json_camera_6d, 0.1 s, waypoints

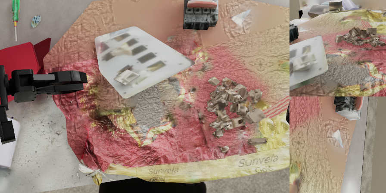R 388 -1 685, -11 -63 77, 99 -16 1, 103. L -163 -38 741, 90 -10 42, -38 31 87, 44. Camera 846, -2 -24 -97
{"right": {"position": [0.388, -0.001, 0.685], "rotation": [-0.115, -0.761, -0.639, 0.987, -0.160, 0.014], "gripper": 0.103}, "left": {"position": [-0.163, -0.038, 0.741], "rotation": [0.221, 0.946, -0.238, -0.376, 0.308, 0.874], "gripper": 0.044}}

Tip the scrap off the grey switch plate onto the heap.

{"done": true}
